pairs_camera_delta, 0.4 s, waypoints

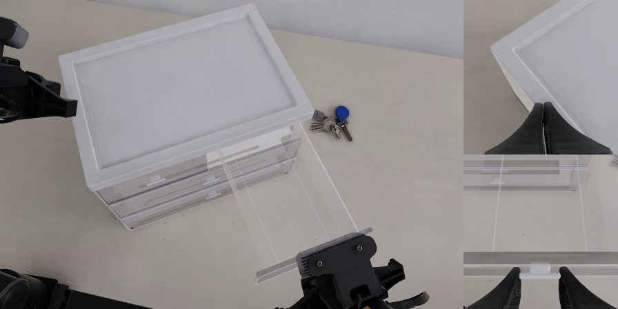R 115 154 516, -23 -19 96, 93 -32 16, 28. L -253 -91 521, 20 -20 96, 95 27 -15, 0. Camera 708, 0 -45 -89

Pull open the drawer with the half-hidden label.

R: position x=+1 y=+0 z=+0 rotation rx=+0.1 ry=-0.1 rz=+0.0 grip=+18 | L: position x=+0 y=+0 z=+0
